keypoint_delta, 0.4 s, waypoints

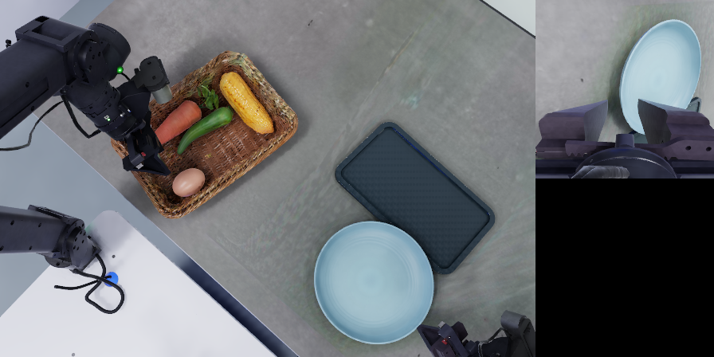R 255 723 -76, -38 83 41, -54 -56 63, 36. L -173 682 203, 46 81 -36, -32 53 78, 56. Camera 781, 0 97 24, 100 0 0

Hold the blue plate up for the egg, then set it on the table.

R498508505496497502501501497 L500500500502498496499502503
